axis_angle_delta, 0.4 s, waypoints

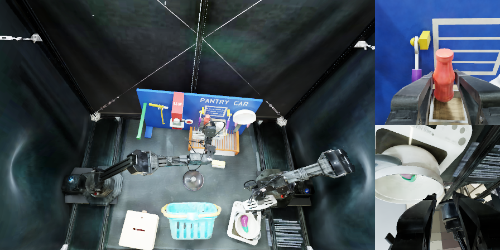R -157 -329 120, -48 -16 -86, 21 -98 6, 21. L 304 -77 240, 100 -3 -4, -2 -100 3, 26. Camera -231 66 1244, 45 -4 -89, 1 -100 5

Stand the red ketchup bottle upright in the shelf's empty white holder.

right position: 0.0 0.0 0.0; gripper: 2.2
left position: -2.2 -0.9 -1.6; rotation: 0.22 0.75 -0.62 2.5; gripper: 3.7
